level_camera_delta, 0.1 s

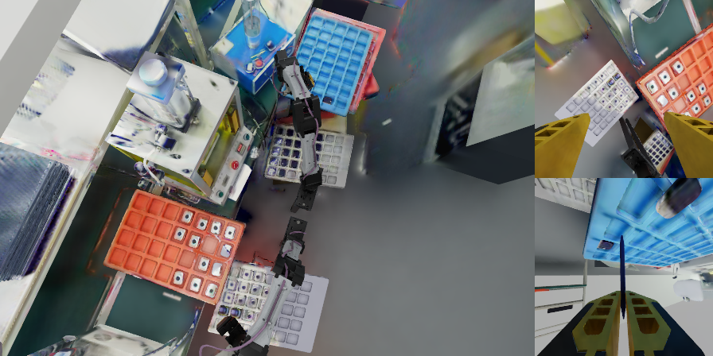R 200 1183 730, 73 65 21, -21 -7 97, 6. L -117 1081 -290, -41 91 -1, -58 -25 78, 94. Camera 1327, 0 97 24, 100 0 0

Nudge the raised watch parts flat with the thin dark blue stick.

R465492519506491499494 L500500500500500500501
